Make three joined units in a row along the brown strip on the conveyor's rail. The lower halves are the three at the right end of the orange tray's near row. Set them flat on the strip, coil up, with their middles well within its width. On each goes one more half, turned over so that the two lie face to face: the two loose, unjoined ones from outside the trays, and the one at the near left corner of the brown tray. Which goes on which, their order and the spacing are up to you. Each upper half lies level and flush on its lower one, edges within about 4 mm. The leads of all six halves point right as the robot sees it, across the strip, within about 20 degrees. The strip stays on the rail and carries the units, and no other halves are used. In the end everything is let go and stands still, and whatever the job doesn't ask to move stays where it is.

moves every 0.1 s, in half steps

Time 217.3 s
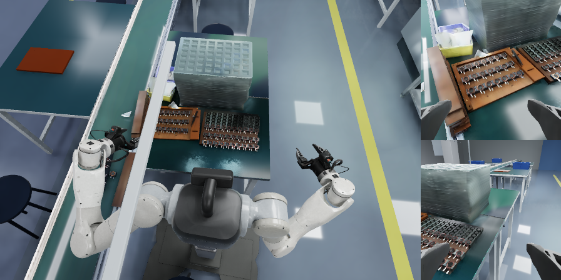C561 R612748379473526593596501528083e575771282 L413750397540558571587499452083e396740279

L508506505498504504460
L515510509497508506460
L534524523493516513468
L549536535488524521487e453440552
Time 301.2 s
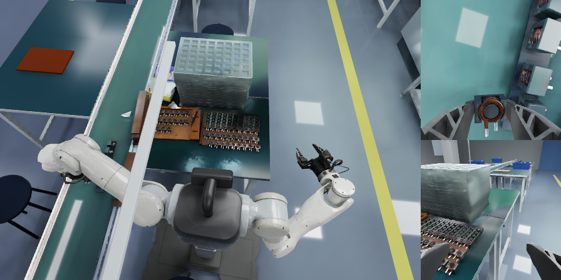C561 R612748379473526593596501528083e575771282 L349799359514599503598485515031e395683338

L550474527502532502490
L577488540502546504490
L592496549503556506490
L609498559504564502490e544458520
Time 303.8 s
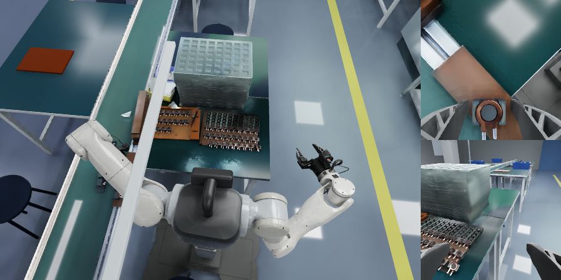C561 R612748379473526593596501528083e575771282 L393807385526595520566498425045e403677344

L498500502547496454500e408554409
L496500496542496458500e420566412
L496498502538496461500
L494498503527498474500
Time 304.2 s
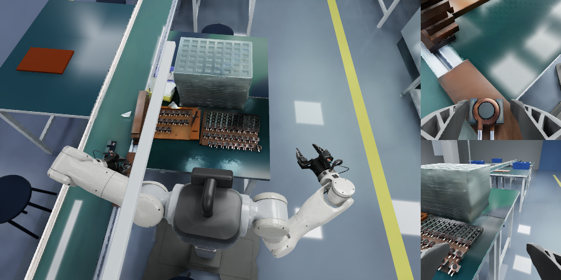C561 R612748379473526593596501528083e575771282 L393807384551573545568499426045e388689328

L494500501517498486500
L498496504509500493500
hold
hold
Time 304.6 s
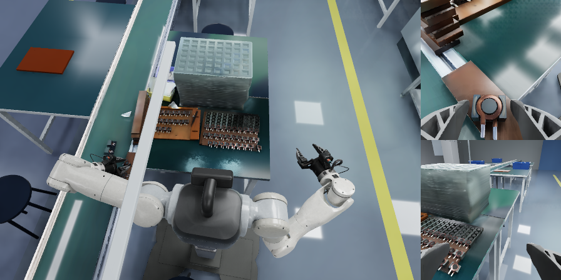C561 R612748379473526593596501528083e575771282 L393807384554568550568500427045e386693325

hold
hold
L502500502500500500474
L502500502500500500474
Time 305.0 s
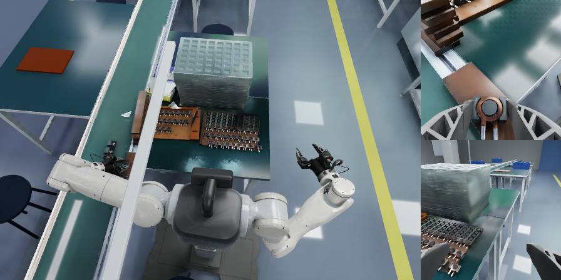C561 R612748379473526593596501528083e575771282 L393807385554568550568500427032e386693325

L500500500500500500486
L500500498500500500490
L500500498500500500490
L500500500500500500490
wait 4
L500492500495500506490
L500484500493500509490
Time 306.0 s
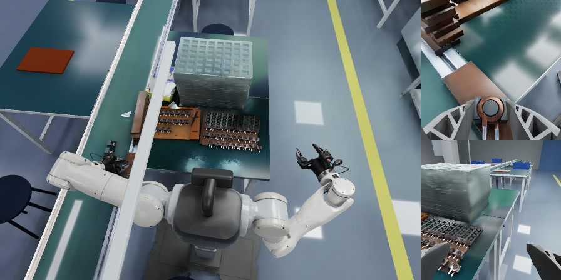C561 R612748379473526593596501528083e575771282 L393806385552570548568500427030e388690327

L502484502480500522490
L502490496464500537490
L508486503460502544490
L508490497455502546490e575432559
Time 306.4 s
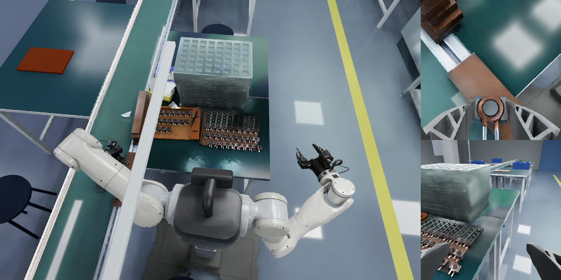C561 R612748379473526593596501528083e575771282 L392803385528592527568501427030e400675340

L510492497453502546490e579454560
L508494499453500546490
L506498499453502548490
L504502498453502548490
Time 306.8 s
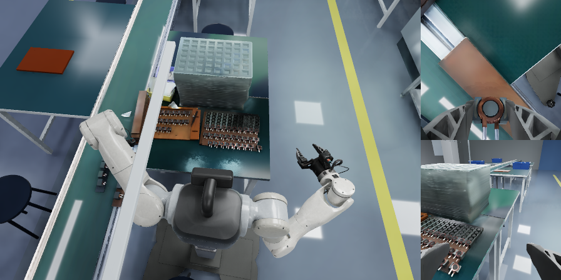C561 R612748379473526593596501528083e575771282 L392802384492599492568499427030e419671355

L502506502455502548490
L502508504455502548490
L502510504457502546490e582584562
L501510506460502544490e574598549
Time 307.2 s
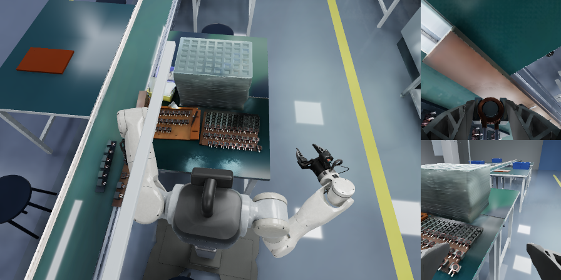C561 R612748379473526593596501528083e575771282 L392803383459582460568499427030e438684369

L499512506473502530490
L501518510487502515490
L495512506495500508490
L498510504
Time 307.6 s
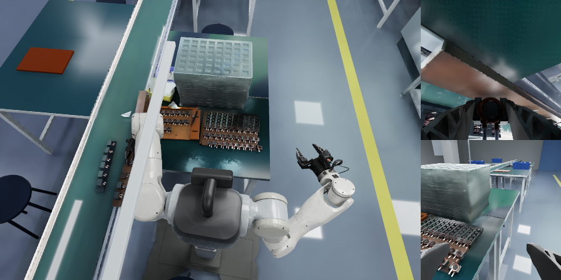C561 R612748379473526593596501528083e575771282 L392805384450573453568499427030e444695373

L498504502500500502517
L500504500500500500517
L500502500500500500511
hold
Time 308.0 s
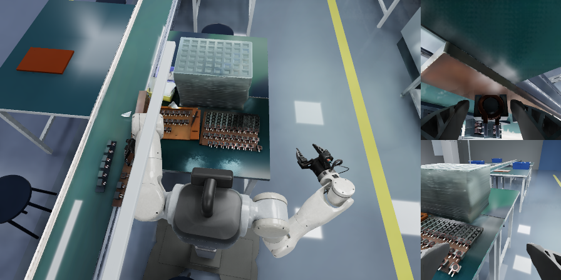C561 R612748379473526593596501528083e575771282 L392806384450573453568499427045e444695373

hold
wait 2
L500500500505500494500
L500500500511500489500
L500498498525498474500
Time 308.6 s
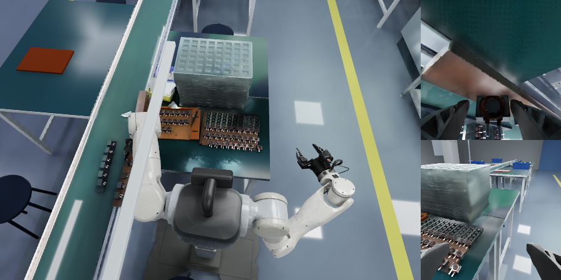C561 R612748379473526593596501528083e575771282 L392806385455579459568500426045e440691371

L502500496534500463500
L501496492538498455500
L503498490543498450500
L499496492545498452500
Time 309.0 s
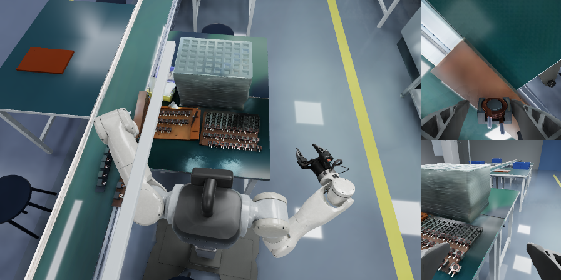C561 R612748379473526593596501528083e575771282 L392806385486598487567500426045e420676358

L503498492545498450500
L503498494545500450500
L501500492545498452500
L500500496545498452500
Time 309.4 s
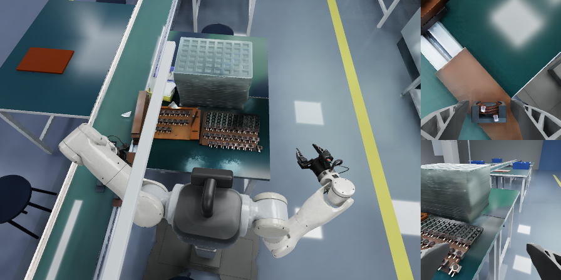C561 R612748379473526593596501528083e575771282 L393806385523595521567500426045e400676339

L496500498545498452500e416560408
L492498499542498456500e430572417
L492500499538498459500
L490500501527500474500
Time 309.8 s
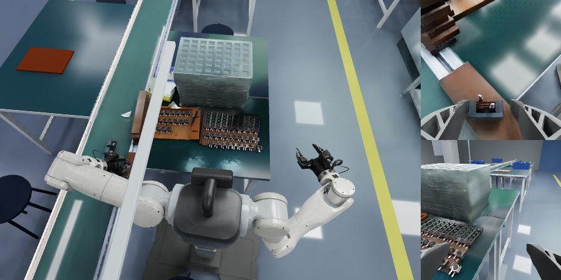C561 R612748379473526593596501528083e575771282 L394806384551573546567499426045e387689324

L490500501515498485500
L496496504509500495500
hold
hold
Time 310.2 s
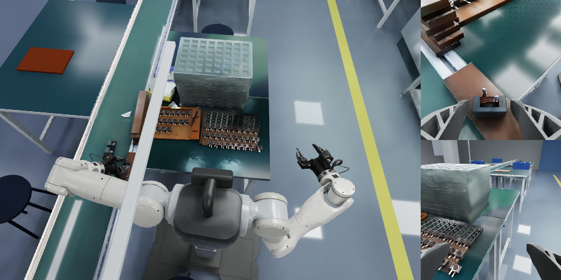C561 R612748379473526593596501528083e575771282 L393806384553568550568501426045e385693321

hold
hold
L500500500500500500474
L500500500500500500474
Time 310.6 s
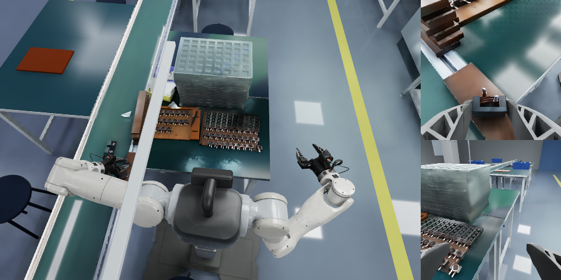C561 R612748379473526593596501528083e575771282 L393806384553568550568501426032e385693321

L500500500500500500486
L500500500500500500490
L500500500500500500490
L500500500500500500490
L500486500
L500474500
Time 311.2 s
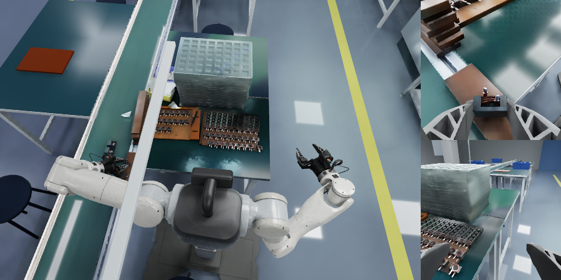C561 R612748379473526593596501528083e575771282 L392804384553568550568501426030e386690323

L502456500498502504490
L503446494495504510490
L501458488491514529490
L502480478484520545490
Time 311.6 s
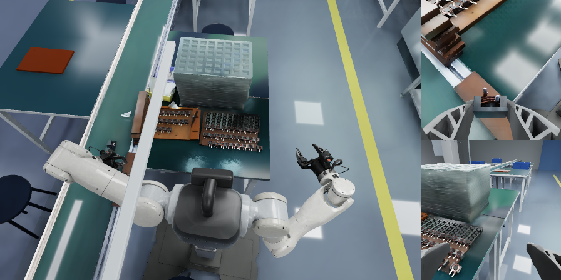C561 R612748379473526593596501528083e575771282 L391795383544579543562508422030e394676329

L507494473479522552490e568418543
L507502467479524556490e573430539
L511498473481526554490
L509500471479526556490
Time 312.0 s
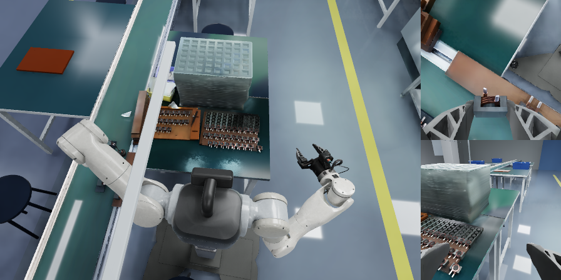C561 R612748379473526593596501528083e575771282 L390794378511596524541518410030e410661339

L509502469477524556490
L509502469477524556490
L507502469479526556490
L507502469479526556490e572510549
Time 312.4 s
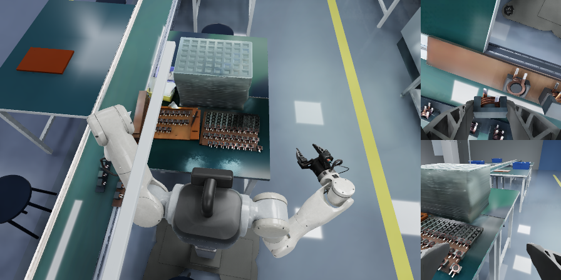C561 R612748379473526593596501528083e575771282 L390794372470595511515516402030e429658351

L507502469477526556490e565526551
L509502471479524556490
L506516475481522548490
L506528476482518538490
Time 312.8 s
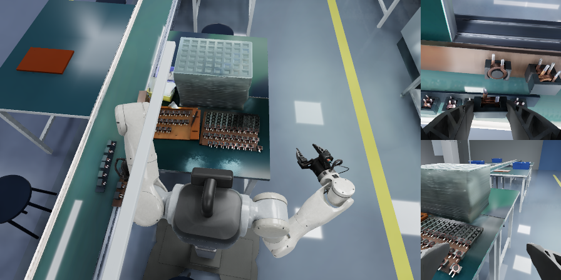C561 R612748379473526593596501528083e575771282 L390795367437577506495504400030e442667362

L503532486490510521490
L504532496497504508490
L500516500
L500508500
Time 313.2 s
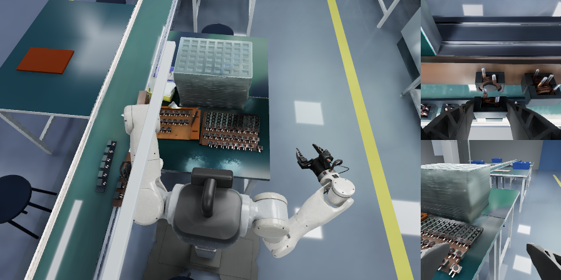C561 R612748379473526593596501528083e575771282 L391799366432573506491500400030e445675367

hold
hold
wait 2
L500510500498502498490
L502518500
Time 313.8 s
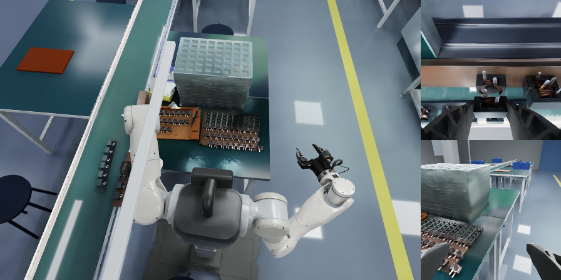C561 R612748379473526593596501528083e575771282 L391801366432573506491500400030e444676367

L500516498
L500512500
L500506500500500500517
L502502500500500500517
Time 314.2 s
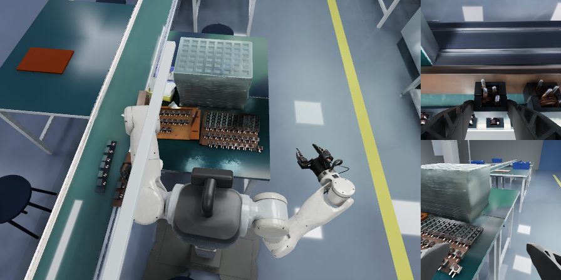C561 R612748379473526593596501528083e575771282 L391803366432573506490500400039e444678368

L500502500500500500511
hold
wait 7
L504488500
L508476499
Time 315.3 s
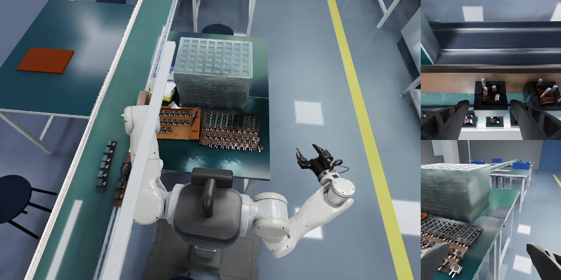C561 R612748379473526593596501528083e575771282 L391801366433574506491500400045e445676367

L520450498
L526430497
L538424498
L547428494
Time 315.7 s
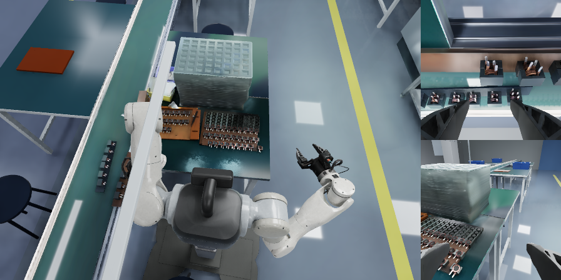C561 R612748379473526593596501528083e575771282 L398788366433574506491500400045e450664361

L535448495
L520468496
L510486497
L504494498
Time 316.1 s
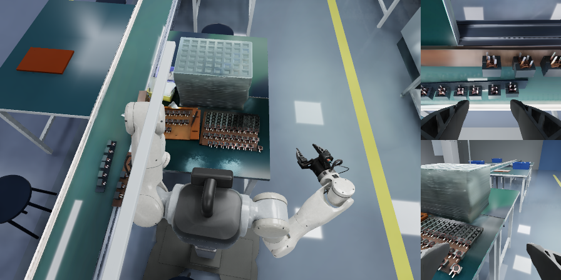C561 R612748379473526593596501528083e575771282 L402782365433574507490500400045e453657356

hold
hold
hold
hold
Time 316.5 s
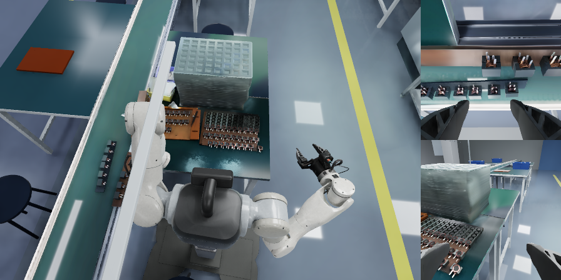C561 R612748379473526593596501528083e575771282 L402782365433574506490500400045e453657355

hold
hold
hold
hold
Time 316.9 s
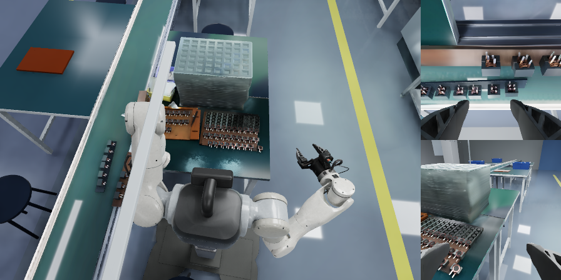C561 R612748379473526593596501528083e575771282 L402782365433574506490500400045e453657355

hold
hold
hold
hold
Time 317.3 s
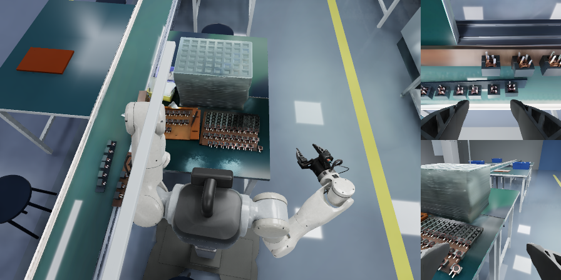C561 R612748379473526593596501528083e575771282 L402782365433574506490500400045e453657355

done
